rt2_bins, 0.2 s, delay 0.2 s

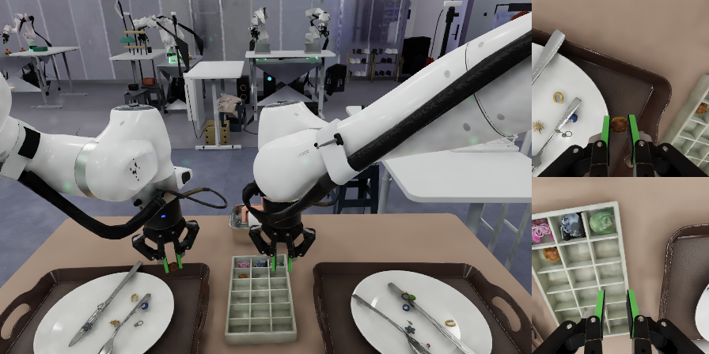R 478 -28 83, 0 -1 -100, -12 -99 1, 29. L 479 207 86, 4 -2 -100, 40 -91 4, 23. Camera -99 -4 572, 90 1 -44, 1 -100 -1

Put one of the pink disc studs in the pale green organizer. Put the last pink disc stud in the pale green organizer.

0 110 87 128 127 127 112 171 136 93 124 129 130 109 255
